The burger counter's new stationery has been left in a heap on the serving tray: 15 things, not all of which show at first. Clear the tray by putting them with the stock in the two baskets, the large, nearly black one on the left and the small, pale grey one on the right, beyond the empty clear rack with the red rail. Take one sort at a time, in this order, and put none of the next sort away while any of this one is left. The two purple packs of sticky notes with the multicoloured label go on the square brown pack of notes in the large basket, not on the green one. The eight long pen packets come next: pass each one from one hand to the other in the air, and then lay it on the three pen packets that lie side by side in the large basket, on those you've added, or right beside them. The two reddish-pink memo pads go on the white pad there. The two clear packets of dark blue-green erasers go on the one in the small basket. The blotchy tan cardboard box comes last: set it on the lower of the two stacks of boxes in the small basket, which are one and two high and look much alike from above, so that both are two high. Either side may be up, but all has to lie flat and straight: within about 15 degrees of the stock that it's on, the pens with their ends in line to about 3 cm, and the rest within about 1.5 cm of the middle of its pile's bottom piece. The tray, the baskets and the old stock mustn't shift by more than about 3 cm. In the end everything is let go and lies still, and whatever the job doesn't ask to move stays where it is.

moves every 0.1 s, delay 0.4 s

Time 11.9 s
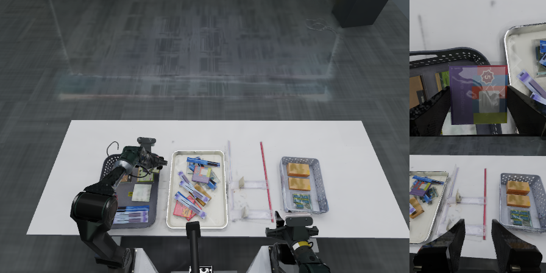C557 R561706302496559581600502503038 L434736365508596528599495489073

L460520496498495501500
L460521495497495501500
L461521495497495501500
L474517496498496501500
L481519497498497500500
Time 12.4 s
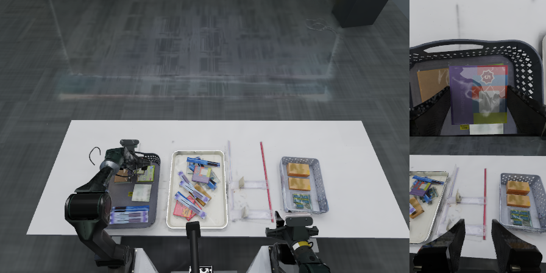C557 R561706302496559581600502503038 L416739364503596527600498497073

L484522497498497500500
L484524496
L487522496
L490519496499498500500
L492517496
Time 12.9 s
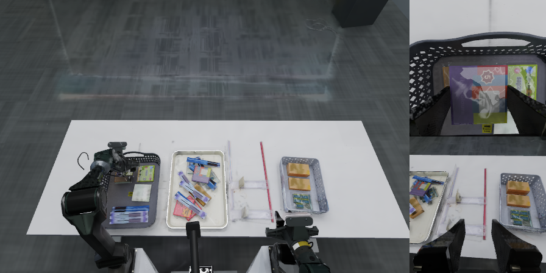C557 R561706302496559581600502503038 L403743364499597526600500503073

L496514496
L499515496
L501516496
L502518496
L503518496
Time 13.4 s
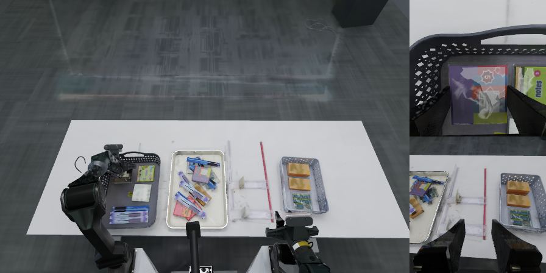C557 R561706302496559581600502503038 L398748364498597526600501506073

L503516496
L503513496
L503511495
L503510495
L503509495
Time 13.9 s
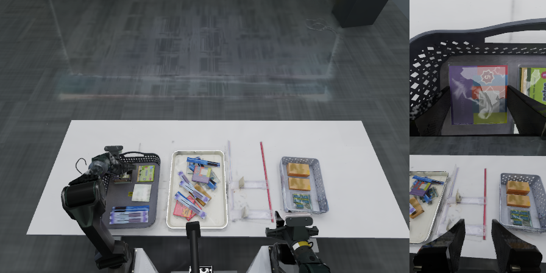C557 R561706302496559581600502503038 L397751364497596526600501506073

L503509496
L503509496
L503507496
L502504498
L502502499
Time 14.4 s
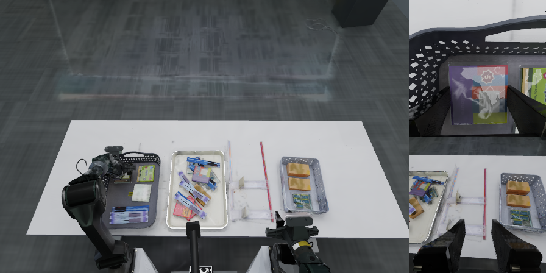C557 R561706302496559581600502503038 L397752364497596526600501506073

hold
hold
hold
L500500500499500500524
L500500500499500500524
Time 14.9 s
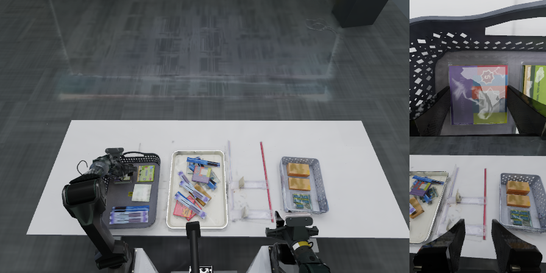C557 R561706302496559581600502503038 L398754362498597525600500507073

L500499500500500500514
hold
L499493500
L499487500
L513473500499501500500
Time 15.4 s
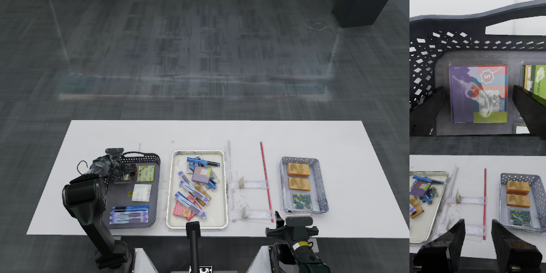C557 R561706302496559581600502503038 L398754362498597525600500507095

L527459502499503500500
L537461502499504500500
L541469501499504500500
L540476500499503500500
L540480501499502501500
L541481501499503501500
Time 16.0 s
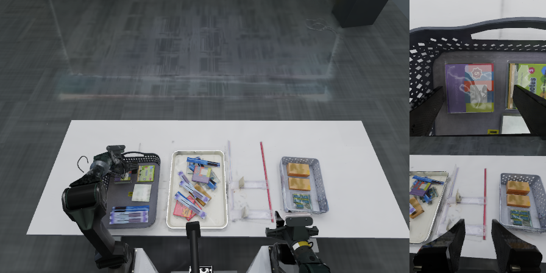C557 R561706302496559581600502503038 L403747362499597523600499505096

L541483501
L542486500499503500500
L542490500499503500500
L542492501499503500500
L543494501499503500500
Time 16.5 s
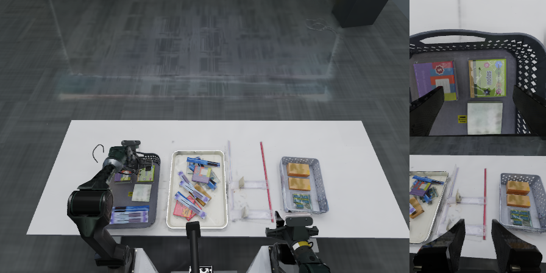C557 R561706302496559581600502503038 L420739362500598520600500500096

L543497500498503501500
L542499500498503501500
L542500500498502501500
L542500500498502500500
L542501500498502500500
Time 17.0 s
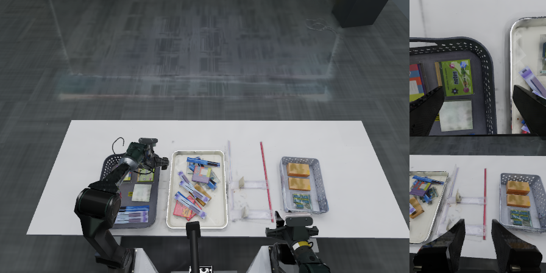C557 R561706302496559581600502503038 L438736362502598519600499495096

L542502500498503501500
L542504500498503501500
L541505500498503501500
L541505500499503501500
L541505500499503501500
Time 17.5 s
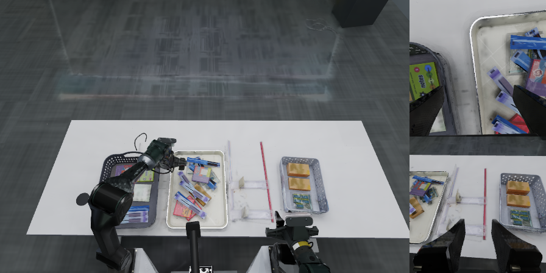C557 R561706302496559581600502503038 L457737362503599516600499491096

L539504500499503501500
L527502500
L522501500499501500500
L519501500
L518501500499501501500
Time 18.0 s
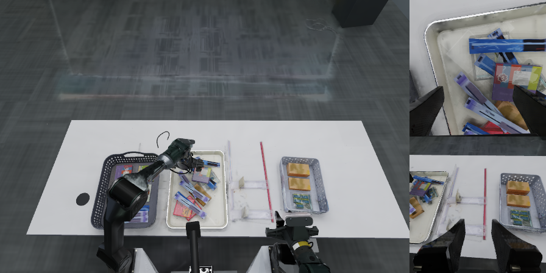C557 R561706302496559581600502503038 L475740362503599514599499486096

L517501500
L514500500
L511499500499501500500
L509499500
L509499500
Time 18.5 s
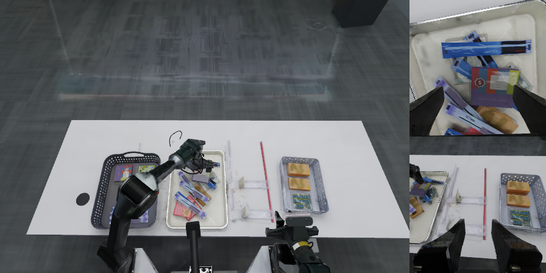C557 R561706302496559581600502503038 L485742362504599512599498484096

L509499500
L509499499
L506498499
L504498499
L502498500
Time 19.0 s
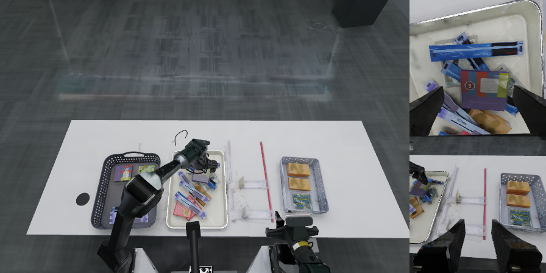C557 R561706302496559581600502503038 L489743363504599511599498483096

L501498500
L501497500
L501497500
L501498500
hold
